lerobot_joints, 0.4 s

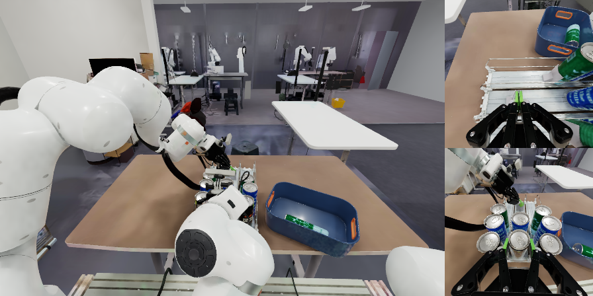R joints -16 -79 91 -142 36 147 58, 307 19 123, 86 -10 -50, -11 -99 1, 53. L joints -42 25 17 -106 -67 125 113, 552 -16 69, -8 -70 -71, -99 11 0, 1. Camera -155 7 569, 88 3 -47, 3 -100 -1
{"right_j1.pos": -16.1, "right_j2.pos": -78.7, "right_j3.pos": 91.5, "right_j4.pos": -142.4, "right_j5.pos": 35.6, "right_j6.pos": 146.5, "right_j7.pos": 58.4, "right_grip.pos": 62, "left_j1.pos": -42.5, "left_j2.pos": 25.4, "left_j3.pos": 17.4, "left_j4.pos": -106.0, "left_j5.pos": -66.8, "left_j6.pos": 125.1, "left_j7.pos": 112.9, "left_grip.pos": 1}

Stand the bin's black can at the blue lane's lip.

{"right_j1.pos": -15.9, "right_j2.pos": -78.5, "right_j3.pos": 91.9, "right_j4.pos": -142.6, "right_j5.pos": 36.1, "right_j6.pos": 147.2, "right_j7.pos": 58.4, "right_grip.pos": 75, "left_j1.pos": -42.5, "left_j2.pos": 25.4, "left_j3.pos": 17.4, "left_j4.pos": -106.0, "left_j5.pos": -66.8, "left_j6.pos": 125.1, "left_j7.pos": 112.9, "left_grip.pos": 0}
